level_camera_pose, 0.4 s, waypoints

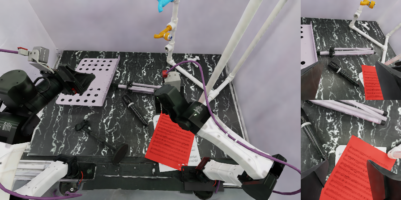R 87 635 346, -11 62 78, 99 -4 16, 65. L -225 474 361, 44 14 89, 84 -41 -35, 86. Camera 878, 2 87 49, 100 -3 0
R522659336489562578599496516065 L444619340544514589584459465086

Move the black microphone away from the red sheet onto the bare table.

R496684342474585546586498552064
